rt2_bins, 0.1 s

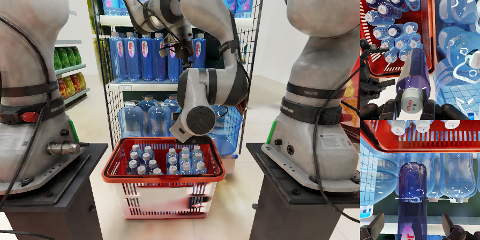R 303 -64 447, 94 0 -34, 0 100 -1, 89. L 363 -67 566, -2 -21 -98, 100 -8 0, 32. Camera -424 -3 735, 92 -2 -39, -2 -100 1

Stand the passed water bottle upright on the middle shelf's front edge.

0 128 128 128 128 128 128 0 128 128 128 128 128 128 255
